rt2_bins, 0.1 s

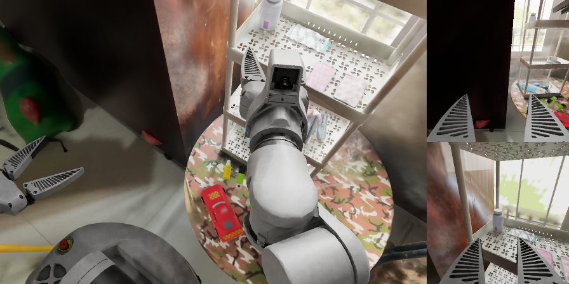R 705 -56 569, 82 46 -34, 50 -87 2, 72. L 341 255 349, 93 -2 -36, -2 -100 1, 119. Camera 329 -198 1019, 34 25 -90, 59 -81 0

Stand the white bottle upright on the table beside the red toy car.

0 131 129 130 128 127 129 102 128 128 128 128 128 128 3
